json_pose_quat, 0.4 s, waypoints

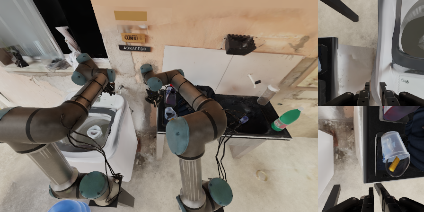R 536 33 283, -13 -20 -97, 1 -98 20, 14. L 592 363 333, 2 -31 -95, -2 95 -31, 20. Camera -104 -2 1078, 62 1 -78, 4 -100 2
{"right": {"position": [0.536, 0.033, 0.283], "rotation": [0.103, 0.992, -0.004, -0.067], "gripper": 0.014}, "left": {"position": [0.592, 0.363, 0.333], "rotation": [0.007, -0.012, 0.987, -0.158], "gripper": 0.020}}

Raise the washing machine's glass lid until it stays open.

{"right": {"position": [0.517, 0.041, 0.304], "rotation": [0.102, 0.992, -0.003, -0.069]}, "left": {"rotation": [0.006, -0.012, 0.988, -0.157]}}
